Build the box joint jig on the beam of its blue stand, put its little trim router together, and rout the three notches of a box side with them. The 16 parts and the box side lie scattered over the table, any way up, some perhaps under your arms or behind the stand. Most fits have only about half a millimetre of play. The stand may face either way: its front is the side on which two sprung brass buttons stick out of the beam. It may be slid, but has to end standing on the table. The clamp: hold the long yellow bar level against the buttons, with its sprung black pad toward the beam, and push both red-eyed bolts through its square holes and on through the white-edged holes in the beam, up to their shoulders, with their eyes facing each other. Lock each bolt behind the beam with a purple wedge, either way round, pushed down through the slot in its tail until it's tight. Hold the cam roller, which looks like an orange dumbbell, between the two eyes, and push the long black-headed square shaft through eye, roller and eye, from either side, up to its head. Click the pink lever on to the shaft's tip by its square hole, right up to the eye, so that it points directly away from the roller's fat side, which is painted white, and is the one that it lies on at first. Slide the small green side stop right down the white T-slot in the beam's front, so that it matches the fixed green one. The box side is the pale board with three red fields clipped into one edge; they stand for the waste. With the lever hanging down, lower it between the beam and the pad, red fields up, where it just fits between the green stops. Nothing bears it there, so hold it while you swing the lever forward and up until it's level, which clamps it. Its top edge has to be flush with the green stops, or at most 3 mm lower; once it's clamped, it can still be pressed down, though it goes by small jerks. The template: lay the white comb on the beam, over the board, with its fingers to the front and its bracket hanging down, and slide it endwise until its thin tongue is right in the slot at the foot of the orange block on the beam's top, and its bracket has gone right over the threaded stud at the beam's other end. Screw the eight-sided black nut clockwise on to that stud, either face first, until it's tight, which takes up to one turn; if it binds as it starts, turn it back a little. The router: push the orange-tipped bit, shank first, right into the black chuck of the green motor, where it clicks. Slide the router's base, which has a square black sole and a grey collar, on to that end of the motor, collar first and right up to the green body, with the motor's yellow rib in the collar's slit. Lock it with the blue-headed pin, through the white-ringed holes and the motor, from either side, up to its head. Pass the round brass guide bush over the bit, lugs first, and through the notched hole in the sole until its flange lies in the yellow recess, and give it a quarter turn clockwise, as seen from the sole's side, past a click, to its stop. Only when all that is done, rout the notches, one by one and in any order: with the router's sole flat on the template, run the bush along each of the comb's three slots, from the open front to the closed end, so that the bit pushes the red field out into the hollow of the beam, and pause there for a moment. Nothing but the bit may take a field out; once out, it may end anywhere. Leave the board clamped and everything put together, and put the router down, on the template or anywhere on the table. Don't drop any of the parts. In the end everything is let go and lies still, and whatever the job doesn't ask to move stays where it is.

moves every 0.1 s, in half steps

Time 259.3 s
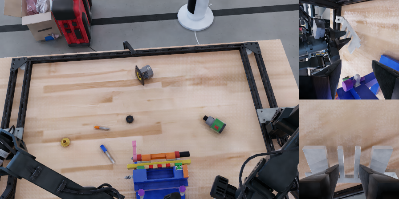C564 R559713267489596476591500458031 L517691265581558512444581484048

R517374491493492511490 L423404512488502501500
R522366498491488515490 L414404519488502501500
R522368506491488517490 L409408526488500503500
R485374513485480533490 L413420551486500505500
R450378516480472546490 L422424572483502507500
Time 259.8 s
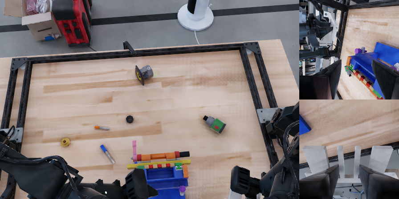C564 R560682267475590465594514470031 L496668273580560505443578475048

R418392521483468559490 L432434591481502506500
R403404526488470567490 L439442599479502508500
R398414538496476570490 L443448606477502506500
R398416544504480573490 L443448608476502502500
R405418554512484571490 L441448605476504498500
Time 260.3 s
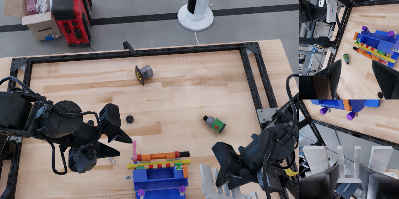C564 R536660276441565452577563491031 L482652299577563491439569460048

R412422563520488572490 L439448601476504494500
R422422570526494570490 L430442592479504490500
R426426572530498569490 L423440586479504486500
R434430575534502567490 L427438586478506476500
R437436579539506565490 L434438591479506468500
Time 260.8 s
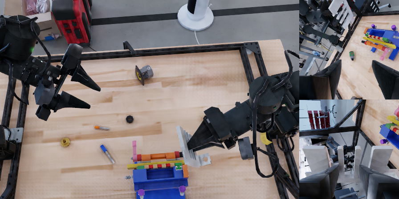C564 R517644294414533461529594516031 L465637324585548477448567448048

R441444579541510562490 L490482592484506471500
R443450578543514558490 L542524594490504477500
R445468578548518554490 L573562582493504485500
R445482580550520554490 L576578573495502490500
R451506580550522550490 L572574546497502494500
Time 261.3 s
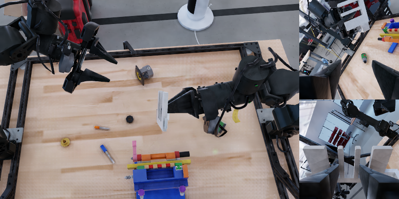C564 R504637312403504478492587549031 L475645343590532472457571444048

R457520581550524548490 L564564531496502496500
R476524570545524542490 L551540508
R493518558537520535490 L543522496
R503510540528516524490 L523508494
R503508532521514516490 L508500499
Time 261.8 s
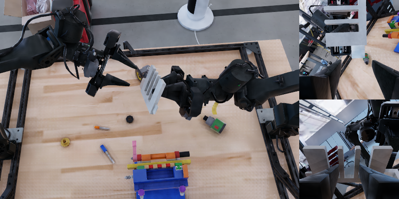C564 R498643329403478491479559578031 L487655345590530470458570443048

R503500514509506509490
R502498504
R502494500
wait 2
R500494500
hold
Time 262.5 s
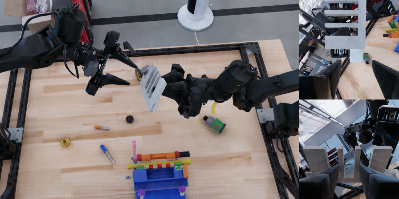C564 R499643331403475493480555581031 L487654346591530470458570443048

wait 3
L504502498
L508506497500500498500
L516508495
L523510494
L525510494
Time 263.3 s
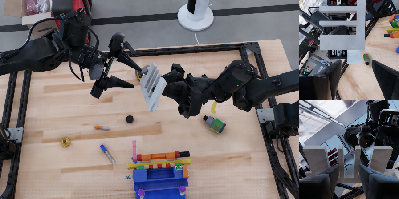C564 R499643331403475493480555581031 L490657344591530470458571443048

L525506494
L520504496
L514502497
L508502499
hold
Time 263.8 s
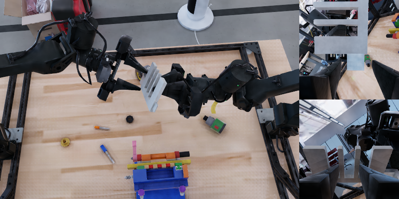C564 R499643331403475493480555581031 L494658343591530470458571443048

hold
hold
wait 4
L500500500498500500460
L500500500498500500460
L500498498500500498467
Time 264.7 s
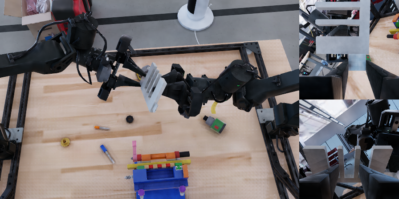C564 R499643330403475493480555581031 L494658343591529470459571443026

L498502500500500500476
L498500500500500500475
L500498500500498500475
hold
hold
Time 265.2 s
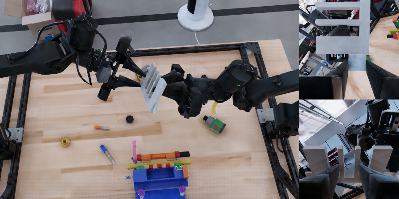C564 R499643330403475492479555581031 L494658343591529471459571442026

hold
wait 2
R500502500500500500514
R500502500500500500512
R500500500502500500510
hold
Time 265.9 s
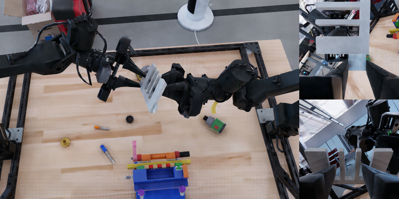C564 R499643331404474493479555581042 L494658343591530471459570442026

hold
hold
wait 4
R510502501
R520504500
R536510503
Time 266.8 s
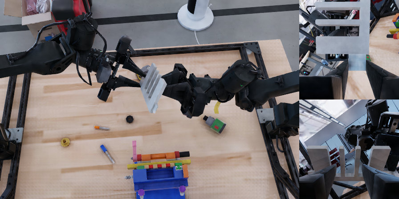C564 R501643331404475492479554581042 L494658343591529471459571442026

R546512502
R540512503
R528510502
R514504501 L495498492494498505490
R506504501 L492492481487496513490
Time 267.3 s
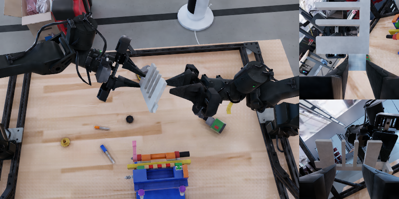C564 R509645331404475492479554582042 L493657342591531471458568440026

L481486466478494522490
L470480455474490528490
L449478440465484539490
L432476426460482547490
L426484424462478551490
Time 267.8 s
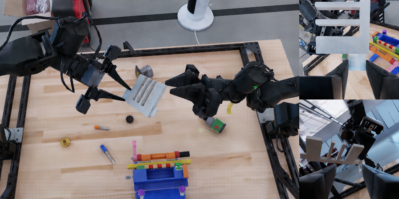C564 R509645331404475492479554582042 L484653330583548471450538422026

L428494428465476553490
L444512429469474556490
L459524434473472556490
L485542435481466555490
L504556432485464555490
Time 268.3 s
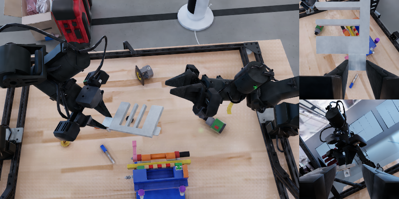C564 R509645331404475492479554582042 L472657311557578475467493406026

L522570428496462552490
L532576424502464548490
L533580418511464541490
L527580416515464533490
L516572429516472523490
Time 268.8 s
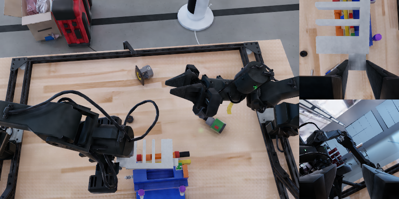C564 R509645331404475492479554582042 L478677290530595495501494400026

L509564445515480515490
L504554474509490507490
L501546490
L502526502
L500506502
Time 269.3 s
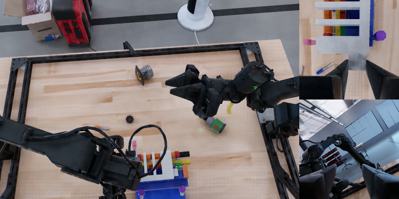C564 R509645331404475492479554582042 L478687285526597502508500400026

hold
hold
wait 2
L498506500
L498512502
L500510502
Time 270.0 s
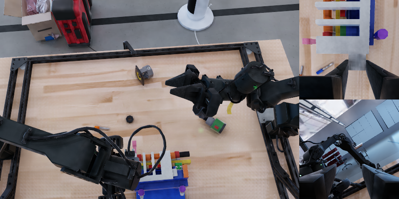C564 R509645331404475492479554582042 L478688285526597502508500400026

hold
hold
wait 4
L502500500498500500508
L504502500
L506500501
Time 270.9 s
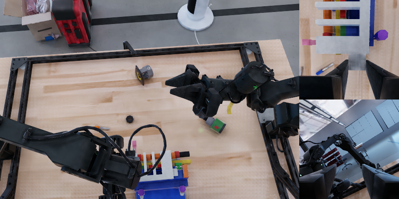C564 R509645331404475492479554582042 L479688286526596501508499400026

L508500501
L508500501
L506498501
L506498501
L506500499
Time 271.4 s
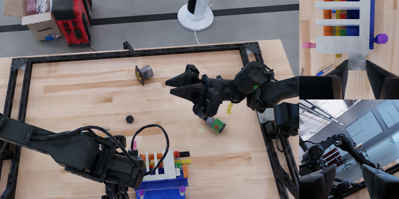C564 R509645331404475492479554582042 L480688286526596501508499400026

L508502501
L508500501
L508500501
L510498501
L510498499
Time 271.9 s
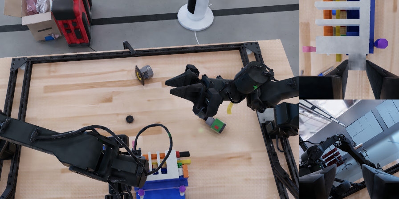C564 R509645331404475492479554582042 L482688286526596501508499400026

L510500501
L512498501
L512500501
L510498499
L510498499
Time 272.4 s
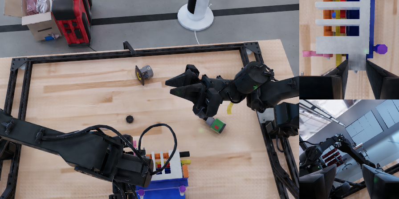C564 R509645331404475492479554582042 L485688286526596501508499400026

L512500501
L512500501
L508498501
hold
hold
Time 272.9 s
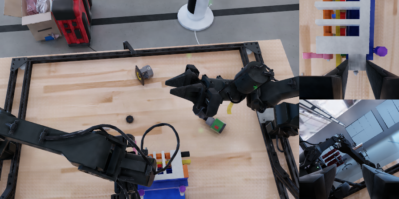C564 R509645331404475492479554582042 L485688286525597501507499400026

hold
L504500500
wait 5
L504500500
hold
hold
R494504503497502490500 L502500500500500500521
R491510507496504482500 L504500498500500498521
R493518509495506469500 L504500500500500498513
R497528512496508457500
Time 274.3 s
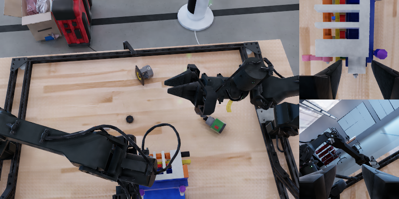C564 R508647332401486495488558581042 L486689286526596501507499400046

R523534514495510443500
R545544516493512435500
R563542513495510439500 L494482499
R571536510498510450500 L490464499
R562524505499506464500 L484458525498492504500
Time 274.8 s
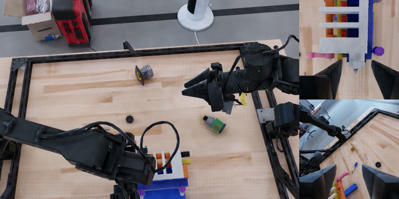C564 R521656335407537504526558577042 L485684287526597501508499400046

R548516502500504476500 L480460546498484506500
R524508502499502488500 L482486589497470510500
R508502501 L484508617497462510500
L479526629495458510500
L471528626495458510500
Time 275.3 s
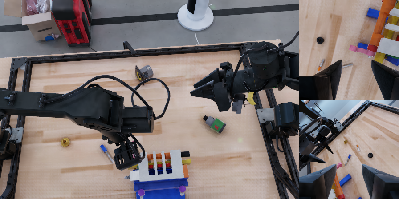C564 R526658335410544505532556577042 L481683309518598505533499406046

L464530621493456509500
L456532621493454509500
L456542617491446509500
L459552611491440511500
L498574572489438511500
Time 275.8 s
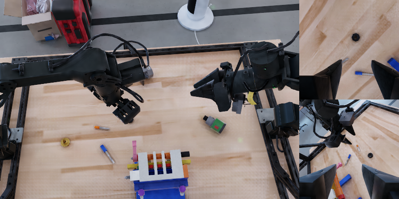C564 R526658335410544505532556577042 L471692339508600504570498429046

L537594533489440511500
L546596506493456509500
L534588501498470506500
L516566497500488502500
L506552501
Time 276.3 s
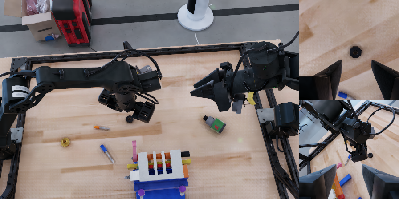C564 R526658335410544505532556577042 L478715342500600500591500457046

L500526498
L500510498
hold
hold
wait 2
L500510502
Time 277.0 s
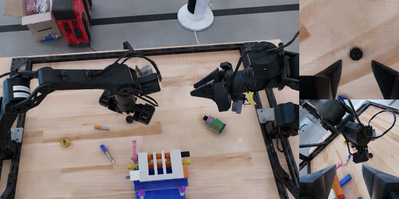C564 R526658335410544505532556577042 L478718342500600500590500457046

L502520500
L502536500
L500548498
L500540498
L500530500
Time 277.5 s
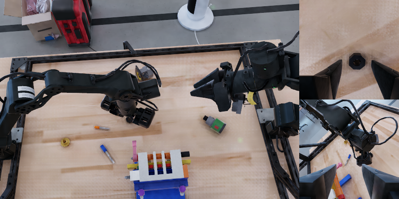C564 R526658335410544505532556577042 L478726342500600501590500457046

L502516500
L500506500
hold
hold
L498502500500500502460
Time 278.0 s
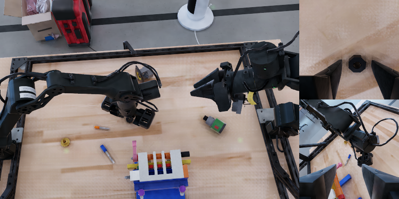C564 R526658335410544505532556577042 L478727342500600501590500457046

L498502500500500500460
L500500500500500500468
L500502500500500500476
L500502500500500500476
L500500500500500500476
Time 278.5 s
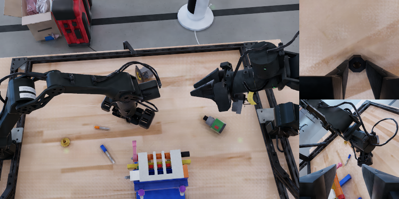C564 R526658335410544505532556577042 L478727342500600501590500457026

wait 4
L502482500
L500464500
L492440497
L484422497502498498490
L454410492507492491490
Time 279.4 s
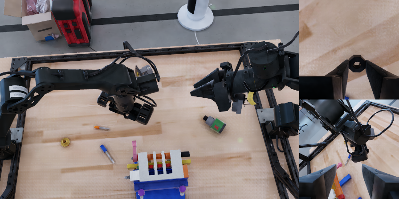C564 R526658335410544505532556577042 L475714342501600502591500458026

L427408490509486485490
L454432472515470467490
L494456457518458453490
L522472448513454445490
L530474448505456442490
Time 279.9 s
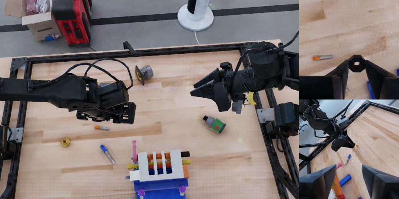C564 R526658335410544505532556577042 L470701334528595517595475481026

L533474445495458439490
L533472441489460439490
L527468440479464440490
L519464439475466442490
L509464439469470443490
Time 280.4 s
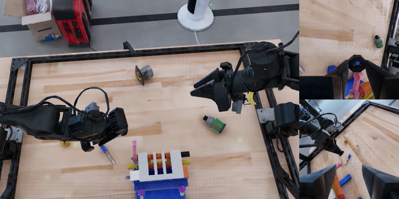C564 R526658335410544505532556577042 L478693317568570523567429521026

L505464438463474443490
L499466442459478444490
L495464441454480446490
L489468445450484450490
L486472447448486451490
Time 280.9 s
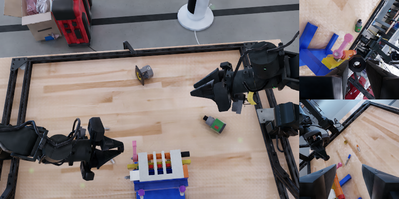C564 R526658335410544505532556577042 L477685303590541517523423560026

L482478446444490453490
L480484446442492455490
L483512442439494459490
L487534437439496461490
L489548445446500469490
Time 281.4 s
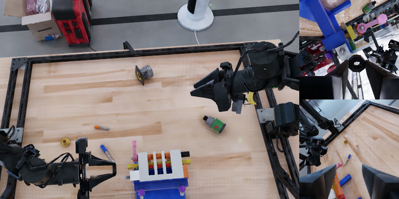C564 R526658335410544505532556577042 L473686288599512509496460591026

L492548457454502476490
L514530481475500488490
L532510497490500495490
L526500504
L508500501
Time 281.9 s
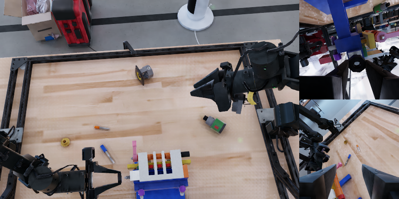C564 R526658335410544505532556577042 L477691284600506507494475597026

hold
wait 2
L504500500
L506500502
L508500503
L508500501
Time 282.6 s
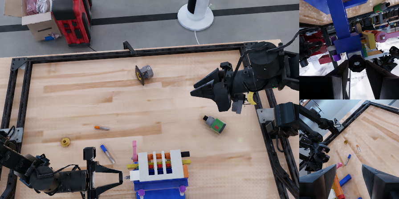C564 R526658335410544505532556577042 L478691285600506508494475597026

L508498501
L508498501
L506502501
hold
hold
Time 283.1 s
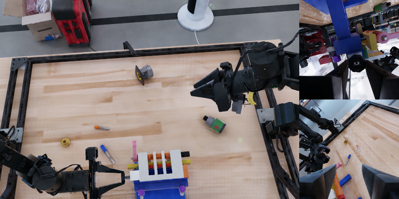C564 R526658335410544505532556577042 L479692285600506508494475597026

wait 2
L502500498502500500507
L506500499
L508498501
L508498501
L508500501
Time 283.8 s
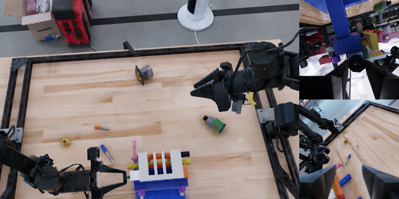C564 R526658335410544505532556577042 L480691285600506508494474596026

L508500501
L506502501
L502502500
hold
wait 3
L502500502520502502500
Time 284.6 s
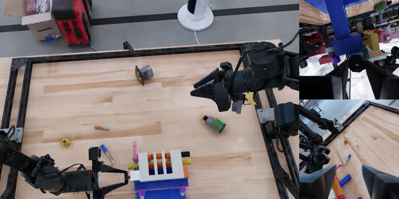C564 R526658335410544505532556577042 L481691285600506508494474596026

L502500500540502503500
L502502500570502506500
L502502500590502508500
L502500498600504508500
L502500498598504508500
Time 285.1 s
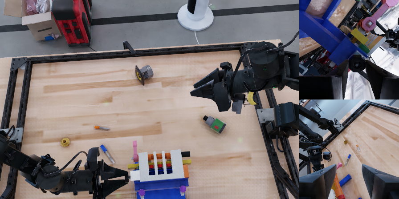C564 R526658335410544505532556577042 L482692285600506508500418558026

L500500498598504508500
L500502500598504508500
L502502500600504508500
L500502500600504508500
L500502502598504508500
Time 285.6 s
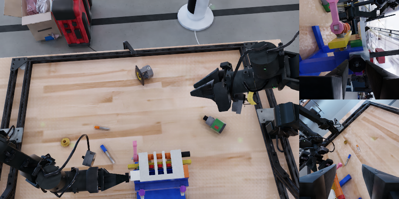C564 R526658335410544505532556577042 L482692285600506507507404475026

L500502500598504508500
L500500500600504506500
L500500502600504506500
L500502502598504508500
L500502502598502508500
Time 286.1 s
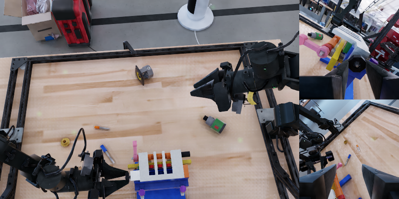C564 R526658335410544505532556577042 L482693285600505507508457410026

L500500502598502508500
L500502500600504508500
L502500502600504508500
L500500502600504508500
L500502502578502507500
